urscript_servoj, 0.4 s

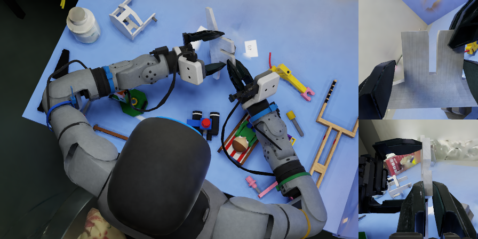R joints -28 -42 46 -3 64 -15 14, 324 -27 159, 65 76 5, 74 -61 -27, 8. L joints -45 56 -57 -6 -12 -6 2, 342 8 163, 62 -78 -9, -57 -36 -74, 69. Camera -14 -32 1008, 20 8 -98, 36 -93 0
servoj([-0.4914, -0.7388, 0.8064, -0.0468, 1.1124, -0.2583, 0.2406]) # right
rq_move(230) # right
servoj([-0.7836, 0.9790, -0.9946, -0.0997, -0.2039, -0.1084, 0.0379]) # left
rq_move(41) # left

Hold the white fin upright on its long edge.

servoj([-0.4882, -0.7384, 0.8030, -0.0468, 1.1089, -0.2792, 0.2452]) # right
rq_move(255) # right
servoj([-0.7837, 0.9804, -0.9960, -0.1019, -0.2046, -0.0969, 0.0385]) # left
rq_move(20) # left
